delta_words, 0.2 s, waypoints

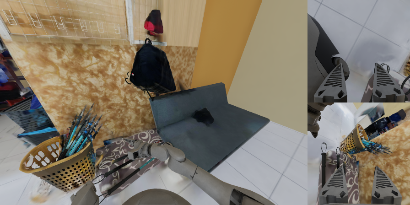R -200 607 453, -77 48 41, -18 -79 59, 119. L -339 918 169, -4 100 -6, -84 0 55, 119. Base. Head 0 27. Camera 1143, 0 46 89, 100 0 0

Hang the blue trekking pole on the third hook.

R right 0 L right 0 B510501491
